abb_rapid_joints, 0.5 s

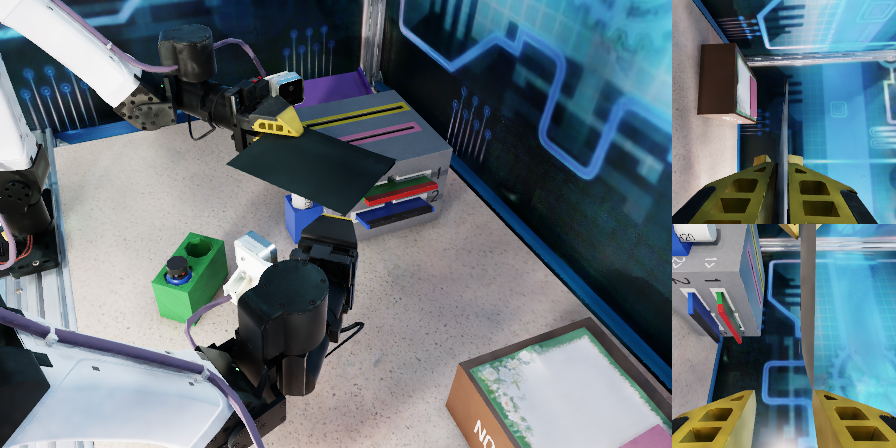R joints 16 86 33 52 -34 -91, 366 -98 216, 62 78 -1, 0 2 100, 30. L joints -14 91 40 51 42 -89, 383 91 234, 55 -83 1, -4 -1 100, 5. Camera 160 -514 658, 32 67 -67, 91 -41 3
T_ROB_R: MoveAbsJ [16.0,85.7,32.8,51.8,-34.5,-91.1], vmax, fine, tool0;
T_ROB_R: g_MoveTo 29.8;
T_ROB_L: MoveAbsJ [-14.0,90.5,40.4,51.3,42.0,-88.8], vmax, fine, tool0;
T_ROB_L: g_MoveTo 4.6;

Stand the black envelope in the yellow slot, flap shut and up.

T_ROB_R: MoveAbsJ [6.1,77.9,35.2,35.0,-36.5,-91.3], vmax, fine, tool0;
T_ROB_R: g_MoveTo 45.9;
T_ROB_L: MoveAbsJ [-14.1,83.0,57.9,29.3,17.0,-48.6], vmax, fine, tool0;
T_ROB_L: g_MoveTo 0.0;
